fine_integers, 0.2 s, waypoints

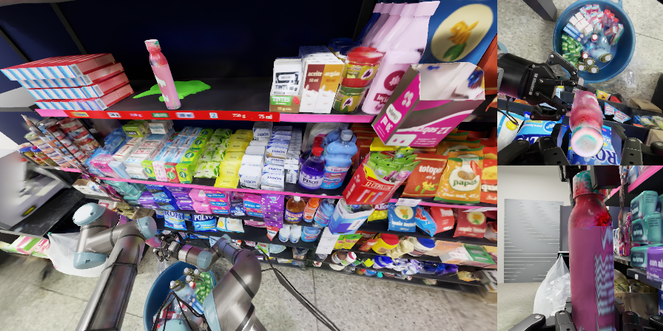R 314 601 898, 14 99 0, 99 -14 0, 44. L 310 596 1022, 17 3 -98, -20 98 0, 58. Camera 80 -16 1773, 69 16 -70, 15 -99 -8
31446,60065,89838,-13095,-11438,-13097,4359,31043,59628,102233,-2915,29505,243,5802

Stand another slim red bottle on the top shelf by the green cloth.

31498,60065,89651,-13129,-11426,-13079,434,31012,59605,102223,-2621,26593,650,5819
